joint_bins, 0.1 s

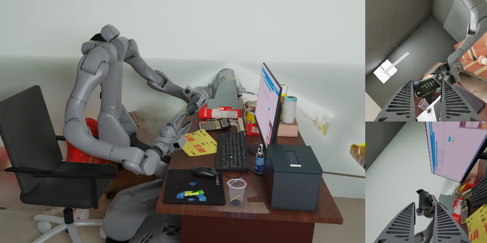R joints -106 -29 17 -95 75 -60 68, 383 -145 231, 42 84 33, 38 17 -91, 47. L joints 61 40 44 -83 -25 -53 -54, 403 -83 257, -8 -99 7, -72 0 -69, 66. Camera 548 -1760 810, -11 93 -34, 99 11 0

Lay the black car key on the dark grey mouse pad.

129 128 125 125 134 130 120 106 128 128 128 128 128 128 128 133
